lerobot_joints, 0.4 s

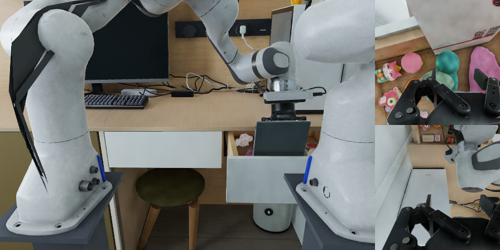R joints -3 -64 -7 -162 -3 127 -8, 347 -353 381, 48 1 -88, 0 100 1, 88. L joints -39 55 -21 -85 -2 125 -39, 309 -270 -34, -38 0 -92, 24 97 -10, 73. Camera -525 -8 348, 94 7 -34, 6 -100 -3
{"right_j1.pos": -3.4, "right_j2.pos": -63.6, "right_j3.pos": -6.9, "right_j4.pos": -161.6, "right_j5.pos": -2.9, "right_j6.pos": 127.0, "right_j7.pos": -8.1, "right_grip.pos": 100, "left_j1.pos": -39.0, "left_j2.pos": 54.9, "left_j3.pos": -21.1, "left_j4.pos": -84.7, "left_j5.pos": -1.8, "left_j6.pos": 124.6, "left_j7.pos": -38.9, "left_grip.pos": 83}

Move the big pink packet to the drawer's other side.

{"right_j1.pos": -3.4, "right_j2.pos": -63.6, "right_j3.pos": -6.9, "right_j4.pos": -161.6, "right_j5.pos": -2.9, "right_j6.pos": 127.0, "right_j7.pos": -8.1, "right_grip.pos": 100, "left_j1.pos": -40.0, "left_j2.pos": 59.9, "left_j3.pos": -21.8, "left_j4.pos": -84.2, "left_j5.pos": -2.8, "left_j6.pos": 129.3, "left_j7.pos": -38.8, "left_grip.pos": 83}
